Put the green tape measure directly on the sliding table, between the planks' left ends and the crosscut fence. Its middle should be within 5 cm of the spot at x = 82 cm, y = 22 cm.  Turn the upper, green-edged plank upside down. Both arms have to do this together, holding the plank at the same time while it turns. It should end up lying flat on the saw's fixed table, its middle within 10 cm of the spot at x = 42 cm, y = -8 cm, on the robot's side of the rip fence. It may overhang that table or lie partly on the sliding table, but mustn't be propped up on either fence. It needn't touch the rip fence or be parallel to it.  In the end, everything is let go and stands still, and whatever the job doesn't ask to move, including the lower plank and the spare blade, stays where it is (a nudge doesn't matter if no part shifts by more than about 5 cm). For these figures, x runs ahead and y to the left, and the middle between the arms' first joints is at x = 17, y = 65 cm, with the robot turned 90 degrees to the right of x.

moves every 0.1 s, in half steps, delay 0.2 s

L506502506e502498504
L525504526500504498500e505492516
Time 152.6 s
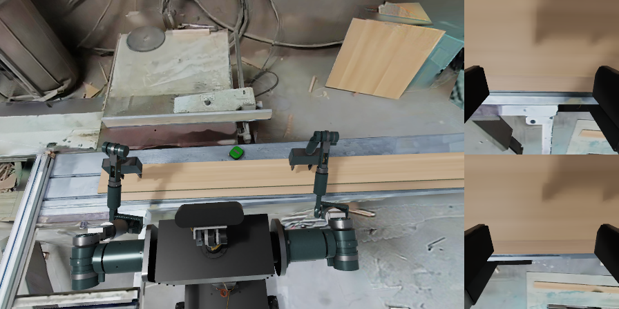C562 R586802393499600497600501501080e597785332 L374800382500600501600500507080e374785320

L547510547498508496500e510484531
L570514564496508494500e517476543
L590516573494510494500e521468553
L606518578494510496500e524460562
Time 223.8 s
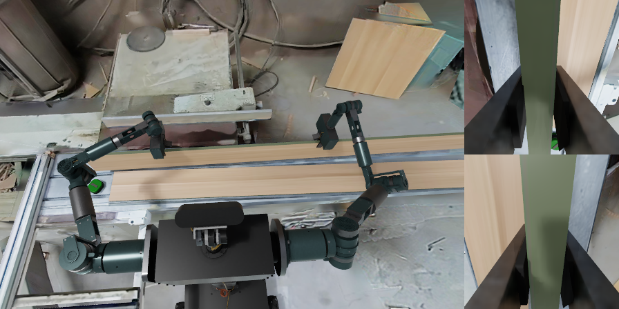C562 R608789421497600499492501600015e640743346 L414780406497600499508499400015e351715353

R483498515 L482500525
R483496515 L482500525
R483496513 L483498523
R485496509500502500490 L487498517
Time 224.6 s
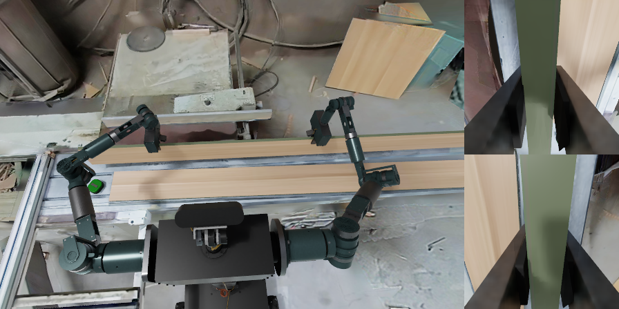C562 R601789425497600499494501600015e634743351 L407780413497600499507499400015e350714353

R472498504 L471498508
R472496502 L471500508
R474496502 L471500508
R474498502 L472502504
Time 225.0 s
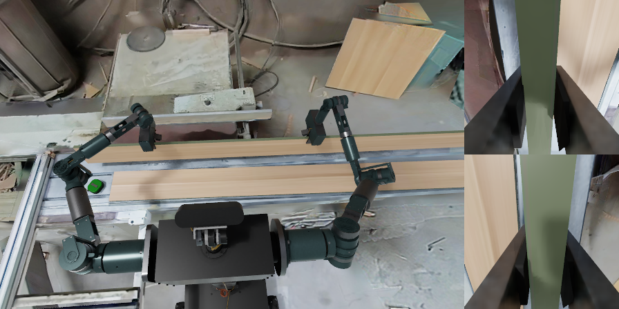C562 R595789426497600499494501600015e630744354 L401780414497600499507499400015e347715351

R472500500 L472504502
R470500498 L470506500
R472500498 L470506500
R472500498 L470506498
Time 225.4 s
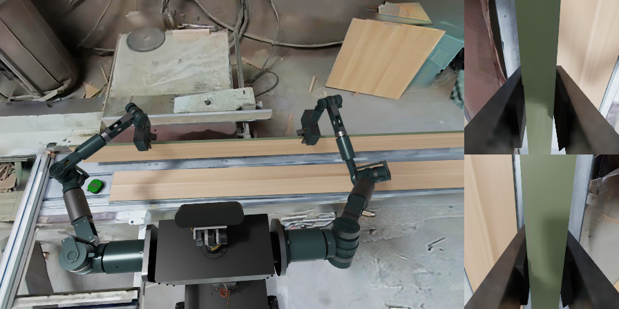C562 R589789426497600499494501600015e627744355 L395781415497600499507499400015e344715349

R476500499 L474504498
R476502499 L476506501
R474502498500502500490 L474508500
R472502498 L472508500
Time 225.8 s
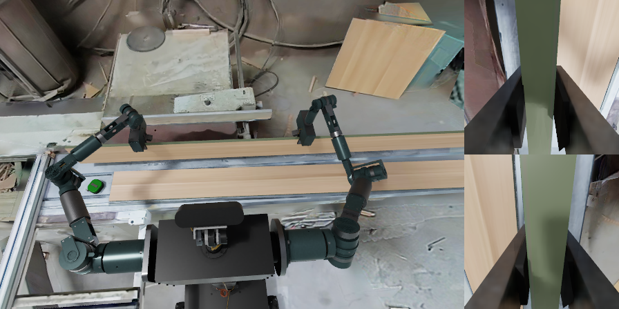C562 R584790426498600499494501600015e624745356 L390782414497600499507499400015e341716347

R474502498 L472508500
R474504498 L472510500
R472502498 L470510500500500498490
R472502496500502498490 L470510498
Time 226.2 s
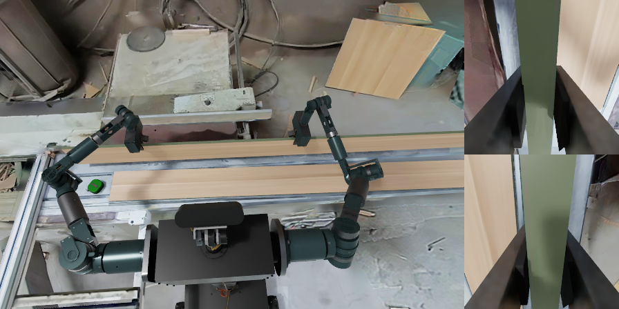C562 R579791426498600499494501600015e622746357 L385784414497600499507499400015e338717345

R476504499 L472508498
R476502499 L474508500e487494489
R474502498 L474508500
R474502498 L470508500
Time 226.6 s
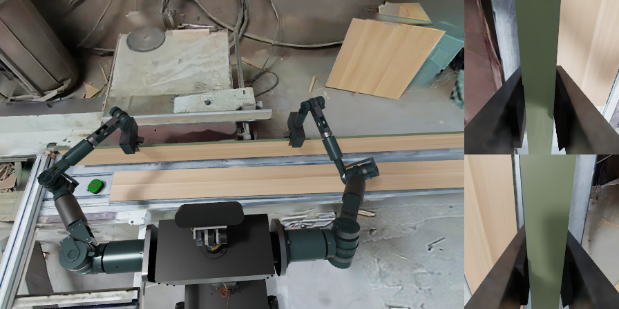C562 R573793425498600499494501600015e618748359 L379786414498600499506499400015e334717342

R472502498 L470508498
R482502499 L482504499
R482500499 L480504501
R476500499 L474506500
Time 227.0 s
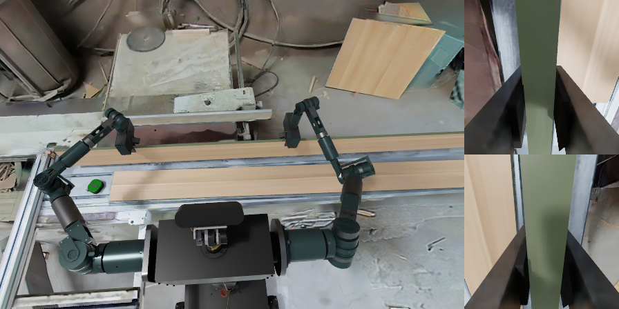C562 R569794425499600499494501600015e615748359 L374788413498600499506499400015e332717341

R472500498 L470508498
R472502498 L470508498
R472502498 L470506500
R480498499 L478504501
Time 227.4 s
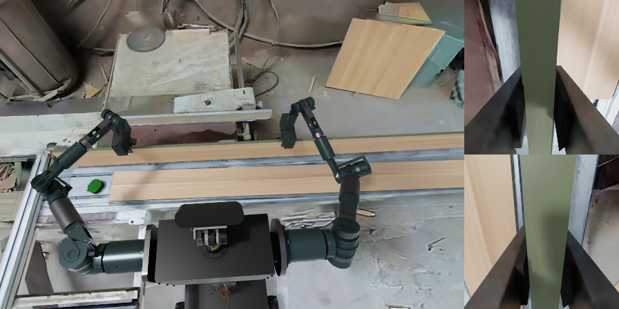C562 R564794425499600499494501600015e612749360 L370789413498600499507499400015e330718339

R482500499 L480506501
R480502501500502498490 L478508499500500498490
R478502499 L476508499
R480502499 L478508499
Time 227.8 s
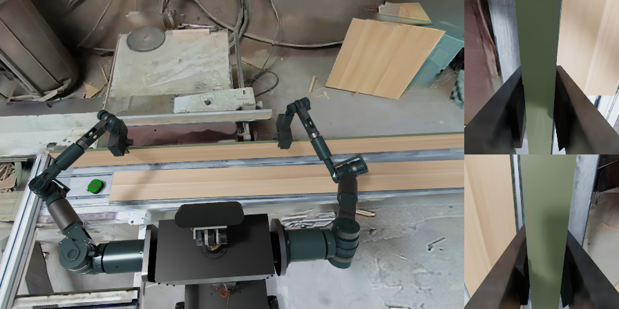C562 R559795424499600499494501600015e610749361 L365791413499600499507499400015e329718337

R486500499 L486506501
R488500499 L488504501
R488500501 L486506499
R486500499 L486506499
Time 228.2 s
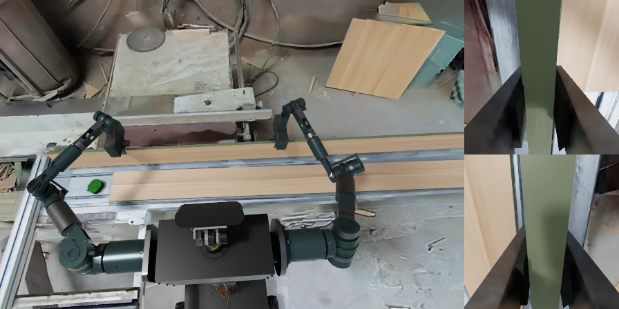C562 R556796424499600499494501600015e607750362 L362792413499600499506499400015e327719336

R488500499 L486506501
R490500499 L488504501
R490500499 L490504499
R492500500 L490504499
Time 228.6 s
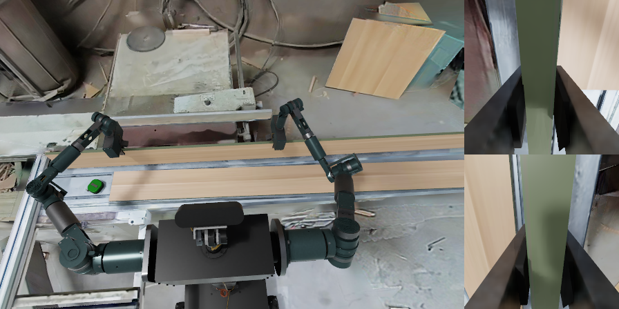C562 R554797424500600499494501600015e605750362 L359793413499600499506499400015e326720335

R494500500 L492506500
R496500500 L494506502
R496500500 L494506502
R498500500500502498490 L494506500
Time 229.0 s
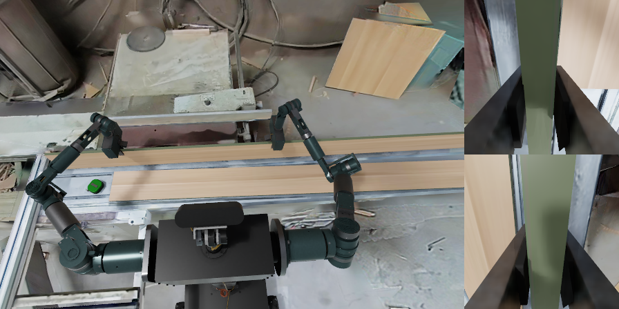C562 R553798424500600499494501600015e604750362 L358794413500600499506499400015e326720334

R498500500 L496504500
R496500500 L496504500
R498500500 L496504502
R500500502 L496504502
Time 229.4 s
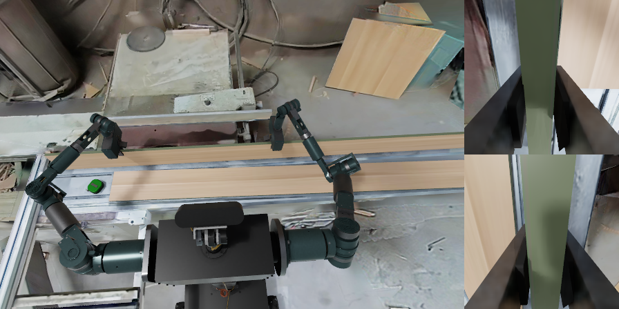C562 R552798424500600499494501600015e604750362 L358795412500600499506499400015e326720334

R500500502 L498504500
R500500500 L498506500500500498490
R500500500 L498506502
R498500500 L498504500
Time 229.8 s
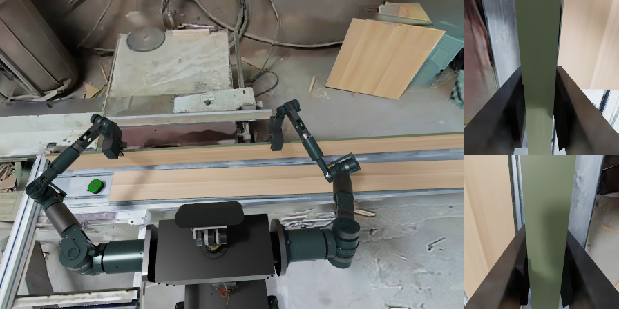C562 R552799424501600499494501600015e604751362 L357796412500600499506499400015e326721334

L498502500
R500500500 L498504500
L498504502
L496504502
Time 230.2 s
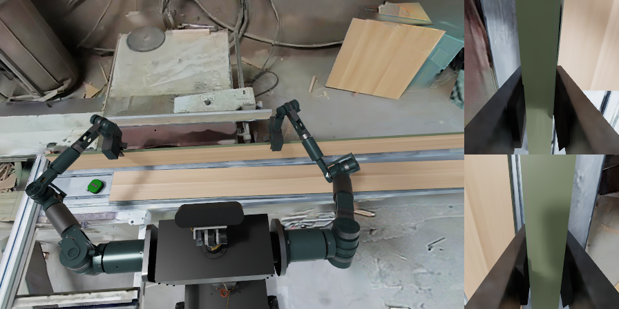C562 R552799424501600499494501600015e604751362 L357797412500600499506499400015e326721334

hold
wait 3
R500500500500500500540
R500500500500500500540
R500500500500498500540
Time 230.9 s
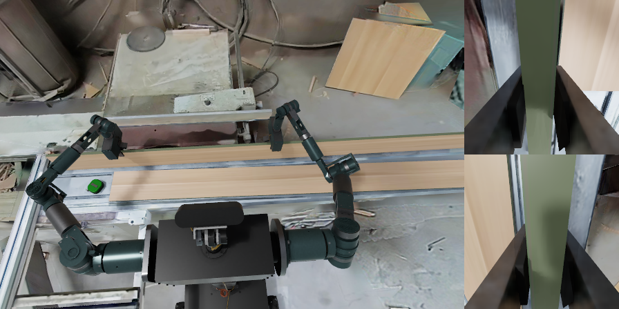C562 R551798424500600499496501600028e604751362 L357798413501600499506499400015e326721334

R500502500500500500527
R500502500500500500516
hold
hold
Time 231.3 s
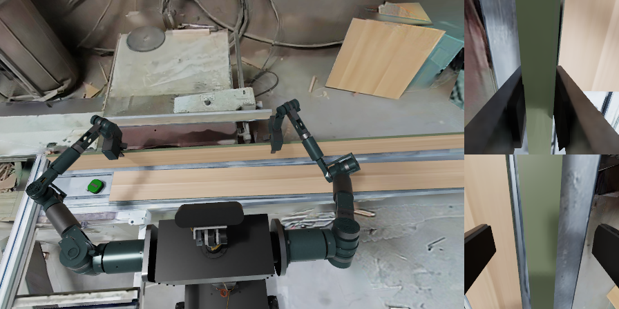C562 R551798424500600500496500600080e604751362 L357798413501600499506499400015e326721334

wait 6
R530504504e518500495
R604512510e565498480
R684514513498502500500e613492461
R726508507e631484446
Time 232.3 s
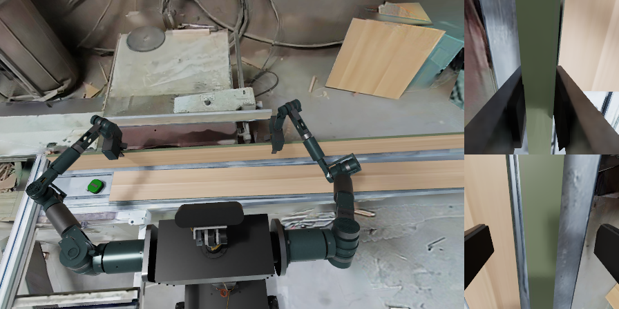C562 R559799425499600500494500600080e611750359 L357798413501600499506499400015e326721334

R712498499500502498500e620478443
R647494495e581480457
R562496496e535492480
R514498499
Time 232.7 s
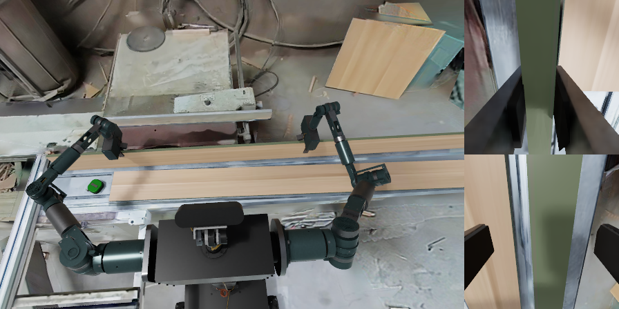C562 R600799426500600499495501600080e630748351 L357798413501600499506499400015e326721334

hold
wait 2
R520502505e506496496
R575504520e518486493
R640504530e531472490
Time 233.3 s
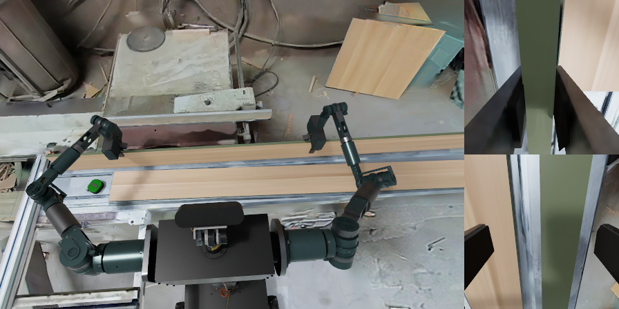C562 R605800426500600499494501600080e635745349 L357798413501600499506499400015e326721334

R685502527e539464486
R696502512e539462484
R668500498e535466484
R609498492e523478489
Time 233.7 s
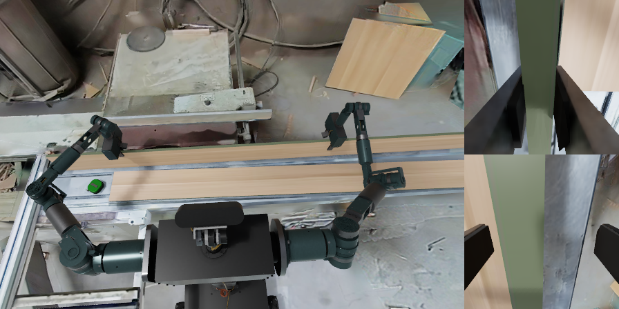C562 R637801431500600499494501600080e639740348 L357798413501600499506499400015e326721334

R542498497e510492493
R508500498
hold
hold
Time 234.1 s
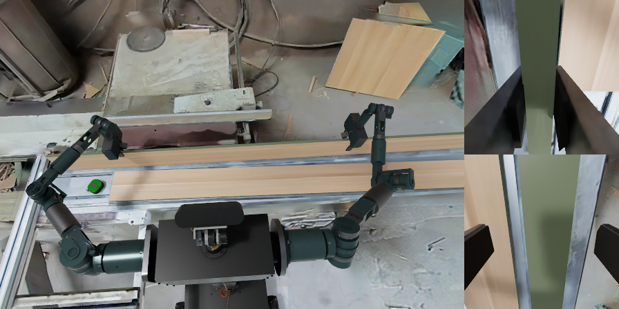C562 R651801430500600499495501600080e643737346 L357798413501600499506499400015e326721334

hold
hold
R500500500502500500460 L500500500500500500540
R500500500502500500460 L500500500500500500540
R500500500500500498460 L502502498500500500540
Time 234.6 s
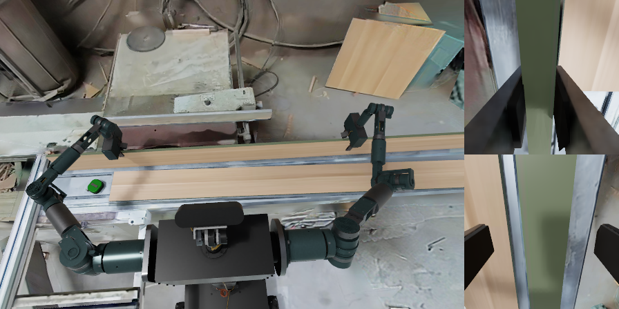C562 R650801430500600500495500600060e643737346 L357797413500600500506500400029e326721334

R500500502500500500460 L502502498500500500527
R500500500500500500470 L500502498500500500516
R500498500500500500486
R500500500500500500486
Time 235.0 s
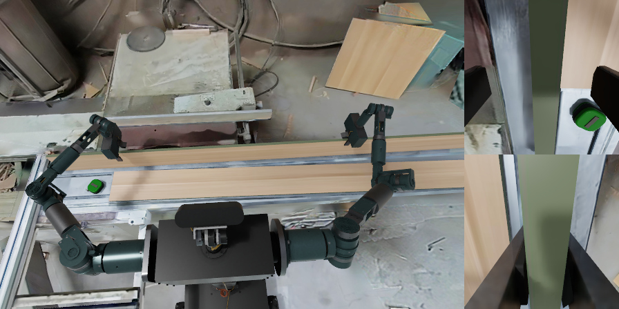C562 R651801430500600499494501600015e643737346 L356797413500600500506500400081e326721334

R500500502500500500486
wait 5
L532502506e513500515
L611506519e547504547
L697508522e589506579
L740508510e613506587
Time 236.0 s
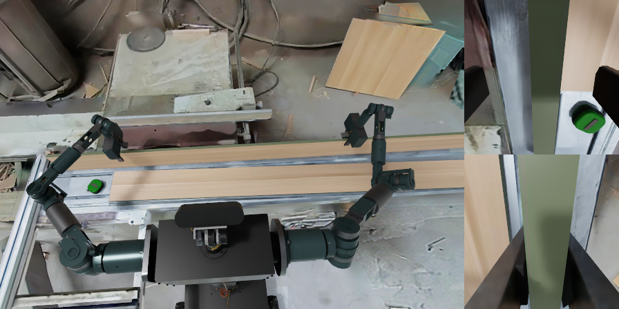C562 R651801430500600499494501600015e643737346 L366798415500600500508500400081e331722338

L725508493e614504575
L653504485e579502547
L563500492e533502518
L510500499
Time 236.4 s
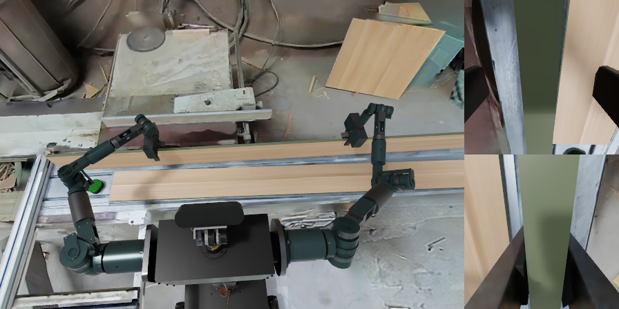C562 R651801430500600499494501600015e643737346 L409799414500600500506500400081e348723351

hold
hold
hold
hold
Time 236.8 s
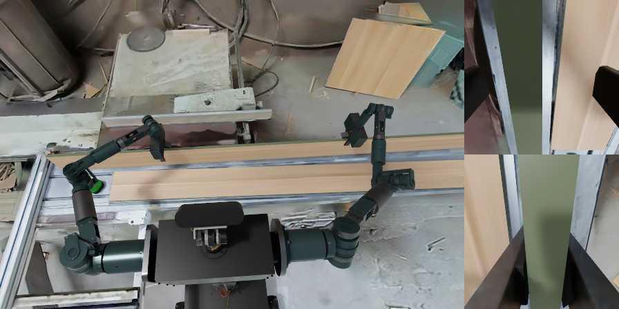C562 R651801430500600499494501600015e643737346 L410799414500600500506500400081e354723354

L514502505e514500507
L553504517e549500521
L601508526e594500538
L639510526498502500500e630500542
L661510520e654498535
L670506510e659496521
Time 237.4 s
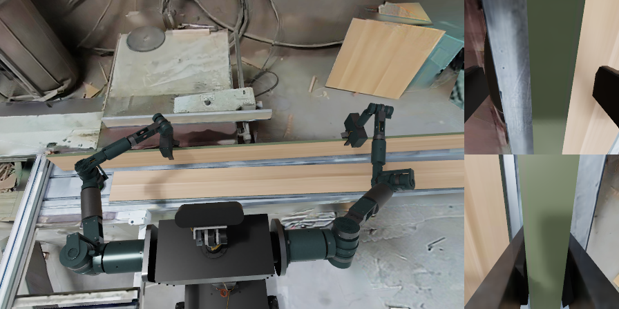C562 R651801430500600499494501600015e643737346 L428801419500600499507499400081e369723358

L658502499e648496507
L627498492e619496495
L579498491502500500500e570498494
L534498494e526498498
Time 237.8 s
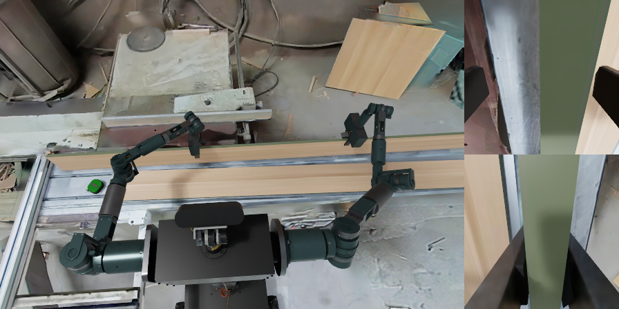C562 R651801430500600499494501600015e643737346 L460802420500600499506499400081e395722361

L506500500
hold
hold
hold
